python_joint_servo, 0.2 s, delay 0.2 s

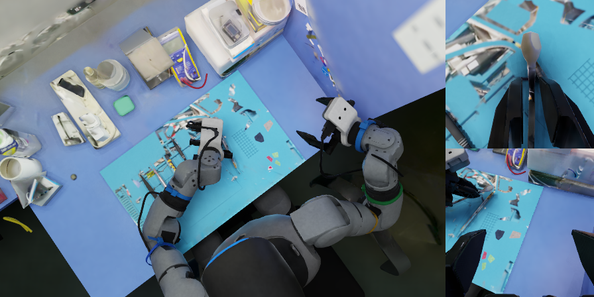R joints 23 -37 -68 -47 23 73 77, 158 -278 192, 73 32 -60, 36 -93 -5, 82. L joints -56 12 -55 6 -89 58 56, 267 -87 45, 43 -37 -82, -66 -75 0, 15. Camera 168 -44 984, 6 -4 -100, -59 -81 0
right.servo_j([0.404, -0.638, -1.181, -0.826, 0.400, 1.268, 1.350])
right.gripper.move(0.082)
left.servo_j([-0.984, 0.202, -0.962, 0.105, -1.561, 1.008, 0.976])
left.gripper.move(0.015)

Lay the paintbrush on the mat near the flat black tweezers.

left.servo_j([-0.882, 0.112, -0.886, 0.132, -1.576, 0.810, 1.279])
left.gripper.move(0.000)
